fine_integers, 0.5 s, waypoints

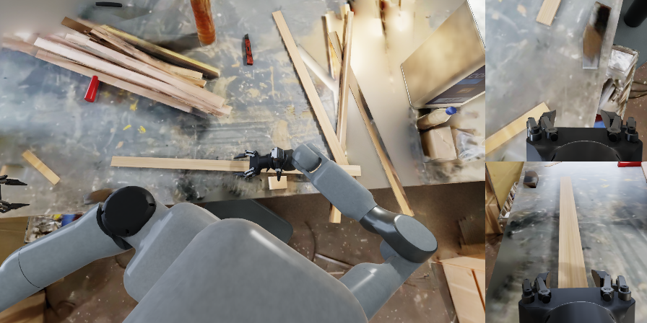R 286 166 22, -42 69 -59, 85 52 0, 66. L -216 674 161, 17 -13 -98, -60 -80 0, 72. Camera 111 12 972, 21 14 -97, 56 -83 0
28591,16633,2202,-11069,-19643,-5622,6585,-21641,67405,16076,29026,-9624,3056,7150

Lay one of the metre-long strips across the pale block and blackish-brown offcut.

28595,16637,1887,-11065,-19652,-5629,2622,-21656,67404,16072,29020,-9638,3051,7222
